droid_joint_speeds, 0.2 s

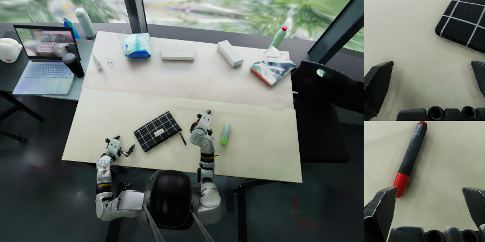R joints -51 -3 -7 8 65 69 -78, 382 -103 56, 59 -20 -78, -34 -94 -2, 69. L joints 7 37 20 -1 -21 17 -41, 280 264 12, 83 -33 -45, -38 -92 -2, 82. Camera -11 -25 1065, 38 3 -92, 11 -99 2

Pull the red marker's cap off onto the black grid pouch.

[-0.01, 0.34, 0.29, 0.27, -0.61, -0.74, 0.05, 0.22, 0.00, 0.00, 0.00, 0.00, 0.00, 0.00, 0.00, 0.00]
